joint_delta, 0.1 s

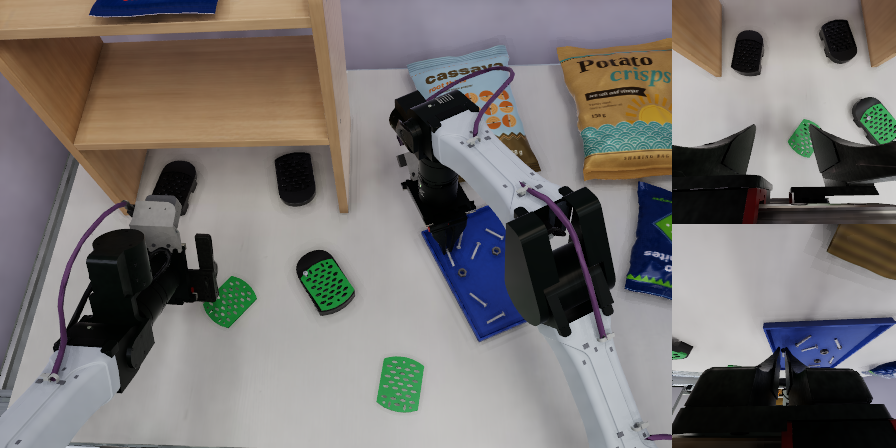R joints 27 148 130 -80 -1 6, 380 -107 24, -12 -5 -99, 35 -94 0, 6. L joints -3 67 26 5 0 0, 316 290 84, 81 -3 -59, -5 -100 -1, 83. Camera -14 -12 852, 46 9 -88, 4 -100 -8

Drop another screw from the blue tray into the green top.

R538306288712513499494
